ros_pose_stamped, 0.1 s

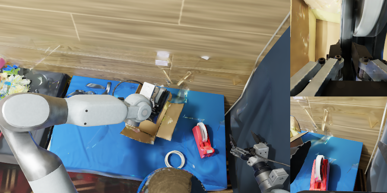R 416 -328 253, 92 28 -27, 28 -96 -3, 92. L 525 48 209, 48 -17 -86, -33 -94 0, 15. Camera 42 53 1181, 47 3 -88, 10 -99 2
right_pose: {position: {x: 0.4156, y: -0.3283, z: 0.2525}, orientation: {x: -0.791, y: -0.102, z: -0.596, w: 0.098}}
right_gripper: {position: 0.0922}
left_pose: {position: {x: 0.5252, y: 0.0478, z: 0.2093}, orientation: {x: 0.951, y: -0.160, z: 0.259, w: 0.046}}
left_gripper: {position: 0.0154}

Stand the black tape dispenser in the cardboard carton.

left_pose: {position: {x: 0.5260, y: 0.0493, z: 0.1973}, orientation: {x: 0.951, y: -0.159, z: 0.262, w: 0.046}}
left_gripper: {position: 0.0000}
